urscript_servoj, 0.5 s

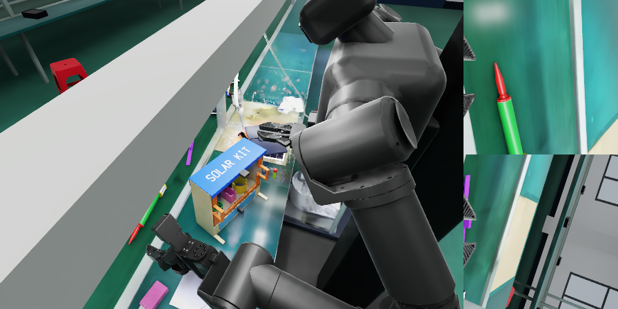R joints 62 -19 12 -126 19 -19 -29, 249 -193 200, 99 3 -10, 6 -95 31, 22. L joints 38 26 16 -132 31 35 -5, 377 309 125, 83 -18 -53, -15 -98 8, 33. Camera 47 545 788, 29 -67 -69, -92 -40 0
servoj([1.0872, -0.3362, 0.2035, -2.2036, 0.3332, -0.3312, -0.5050]) # right
rq_move(203) # right
servoj([0.6610, 0.4463, 0.2828, -2.3054, 0.5497, 0.6087, -0.0826]) # left
rq_move(178) # left

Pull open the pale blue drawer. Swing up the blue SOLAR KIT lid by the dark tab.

servoj([1.2118, -0.5249, 0.2631, -2.1159, 0.4801, -0.6284, -0.5592]) # right
rq_move(255) # right
servoj([1.0564, 0.3893, 0.3582, -2.6958, 0.5291, 0.7488, 0.0395]) # left
rq_move(185) # left
